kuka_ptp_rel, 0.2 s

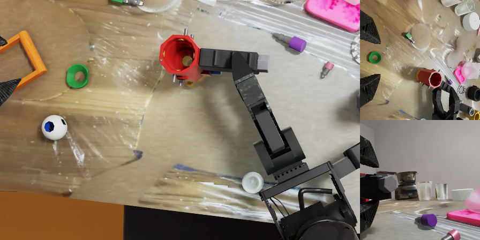R joints 3 -29 68 -75 -129 -24 59, 301 -73 75, 90 43 5, 2 9 -100, 55. L joints -19 92 -54 -136 49 27 -12, 283 210 184, 23 -52 -83, -91 -42 1, 54. Camera 146 -210 901, 8 25 -96, 2 -97 -25

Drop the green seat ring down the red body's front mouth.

R: PTP_REL {A1 2.27, A2 -1.67, A3 0.05, A4 -0.98, A5 0.16, A6 -0.33, A7 2.15}
R: GRIP(54.9)
L: PTP_REL {A1 -2.57, A2 -9.21, A3 2.54, A4 -1.00, A5 5.37, A6 18.06, A7 6.98}
L: GRIP(54.5)
